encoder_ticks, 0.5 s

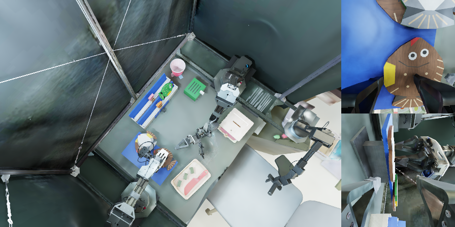R joints 10 34 27 34 -67 -106, 11 94 106, 34 94 0, 1 0 100, 57. L joints 9 -16 44 -1 57 -82, 34 216 105, 0 -9 -100, 1 -100 9, 52. Camera -40 195 1511, 14 -17 -97, -78 -62 -1
2165,2440,2350,2440,1287,843,57,2155,1861,2545,2042,2701,1120,52

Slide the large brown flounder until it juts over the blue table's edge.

2165,2440,2350,2440,1287,843,58,2148,1887,2524,2041,2692,1115,52
